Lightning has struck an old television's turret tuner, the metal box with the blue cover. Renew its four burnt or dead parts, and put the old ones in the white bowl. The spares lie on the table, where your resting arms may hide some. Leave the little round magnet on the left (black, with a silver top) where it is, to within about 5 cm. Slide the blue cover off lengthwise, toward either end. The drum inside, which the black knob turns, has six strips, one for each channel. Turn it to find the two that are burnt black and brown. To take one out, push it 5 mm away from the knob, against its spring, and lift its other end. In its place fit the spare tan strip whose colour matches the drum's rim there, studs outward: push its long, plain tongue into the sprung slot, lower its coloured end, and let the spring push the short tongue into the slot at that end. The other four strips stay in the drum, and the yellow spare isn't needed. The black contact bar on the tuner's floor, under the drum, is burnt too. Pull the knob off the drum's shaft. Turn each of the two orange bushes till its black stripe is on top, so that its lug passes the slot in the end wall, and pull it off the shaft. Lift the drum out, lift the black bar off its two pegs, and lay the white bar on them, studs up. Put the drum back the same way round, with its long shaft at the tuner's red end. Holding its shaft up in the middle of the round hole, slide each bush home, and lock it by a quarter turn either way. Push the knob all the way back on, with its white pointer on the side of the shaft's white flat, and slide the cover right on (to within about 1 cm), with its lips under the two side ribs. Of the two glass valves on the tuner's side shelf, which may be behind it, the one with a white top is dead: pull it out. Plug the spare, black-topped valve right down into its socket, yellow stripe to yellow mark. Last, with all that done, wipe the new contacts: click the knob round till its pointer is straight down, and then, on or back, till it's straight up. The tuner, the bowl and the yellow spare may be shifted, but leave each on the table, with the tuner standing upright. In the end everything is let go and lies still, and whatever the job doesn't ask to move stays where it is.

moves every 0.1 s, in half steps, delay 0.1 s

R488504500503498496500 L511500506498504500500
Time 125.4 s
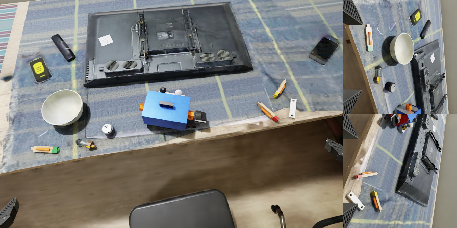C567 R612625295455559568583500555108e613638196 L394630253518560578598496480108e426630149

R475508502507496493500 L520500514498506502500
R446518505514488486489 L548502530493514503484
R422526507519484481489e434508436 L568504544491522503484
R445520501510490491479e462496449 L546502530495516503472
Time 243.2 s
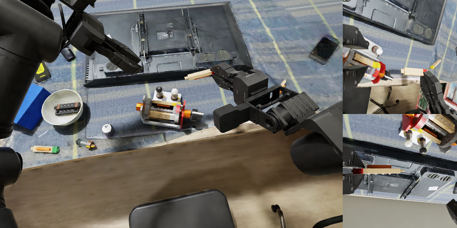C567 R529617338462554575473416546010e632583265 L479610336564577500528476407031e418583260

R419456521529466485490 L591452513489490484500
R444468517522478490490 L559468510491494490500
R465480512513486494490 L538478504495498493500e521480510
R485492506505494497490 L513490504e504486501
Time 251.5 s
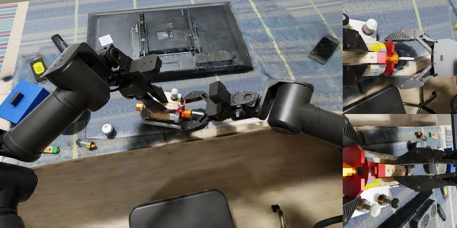C567 R506659319422562511514500599088e627603265 L494647320552585496486503401021e414601254

L488502502
L488504502
L486504502
L489504502
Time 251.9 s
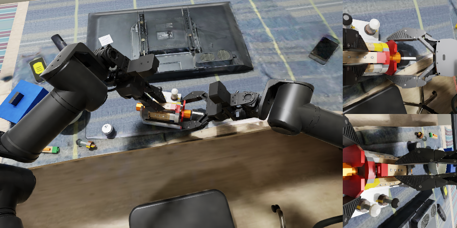C567 R506659319422562511514500599088e627603265 L492648320552585495486503401021e413601254

L494502501
L494502501
L494502501
L496502501
L496502501
L496502501
L496502501
L496502501
L496502501
L496502501
hold
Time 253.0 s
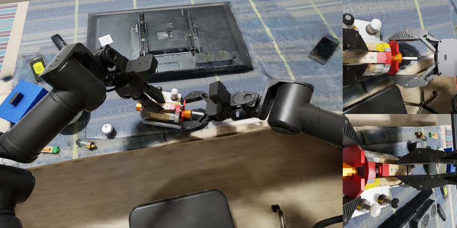C567 R506659319422562511514500599088e627603265 L492648320552585495486503401021e413601253

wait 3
L494500501502500500490
L490502500506500503490
L494504499505500507490
L496506499502500512490
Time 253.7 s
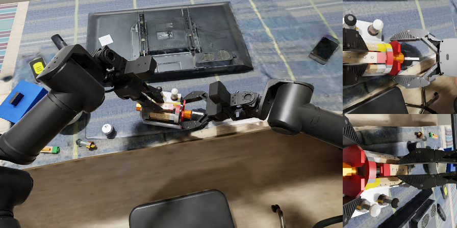C567 R506659319422562511514500599088e627603265 L491648321551586497486505401021e413601253

L498506502502500514490
L498506502501500516490
L498506502503498517490
L498506502504498515490
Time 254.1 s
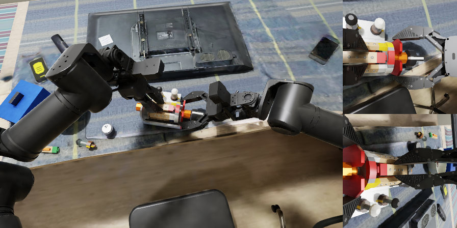C567 R506659319422562511514500599088e627603265 L491649320542591498486505401021e414599255

L502502500503500509490
L504500499
L506498499
L510498500
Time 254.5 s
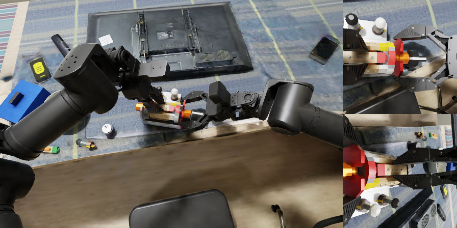C567 R506659319422562511514500599088e627603265 L491650320538593500486505401021e415597256

L508498499500500500514
L504498499500500500507
L504498499500502500505
L504498499
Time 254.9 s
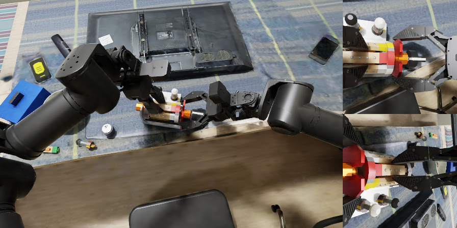C567 R506659319422562511514500599088e627603265 L491650321537593500487505401027e416597256

L506498499
L507500497
L507492497
L507486497
